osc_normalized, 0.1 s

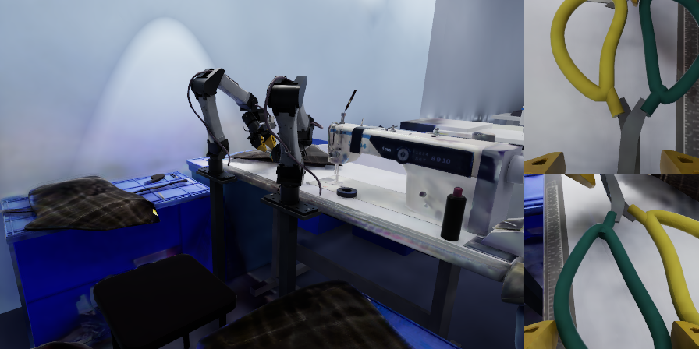R 185 8 99, 18 83 -53, 98 -21 0, 59. L 219 136 113, 12 -70 -71, -99 -16 0, 49. Camera -728 -972 410, 61 74 -28, 77 -63 1

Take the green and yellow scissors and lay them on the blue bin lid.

[0.000, 0.000, 0.000, 0.000, 0.000, 0.000, 0.23, -0.001, -0.004, -0.011, 0.000, -0.002, -0.006, -0.02]
